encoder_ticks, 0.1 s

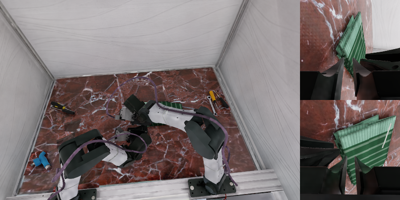R joints 45 111 79 -35 12 -38, 336 -42 66, 41 13 -90, 90 -18 39, 15. L joints -62 118 43 39 -54 -106, 311 -21 35, 94 -4 -34, 32 -26 91, 15. Camera -89 -33 854, 57 -4 -82, -9 -100 -1
2562,3315,2948,1649,2182,1618,15,1342,3388,2539,2494,1435,847,15

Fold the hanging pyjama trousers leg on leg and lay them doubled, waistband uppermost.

2564,3301,2942,1649,2183,1619,24,1334,3377,2535,2482,1430,839,22
